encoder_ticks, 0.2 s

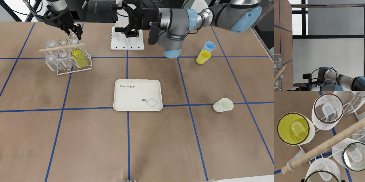R joints 14 -99 144 -93 99 101, 194 -321 182, 0 -2 -100, -37 -93 2, 63. L joints -32 -128 -90 -192 -111 -112, 363 -51 409, -1 -100 0, 1 0 100, 88. Camera 807 4 704, -41 7 -91, 6 100 5
2202,924,3681,990,3174,3194,63,1690,590,1024,-138,782,772,88

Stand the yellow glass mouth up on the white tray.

2222,933,3750,918,3187,3178,22,1690,590,1024,-138,782,772,88
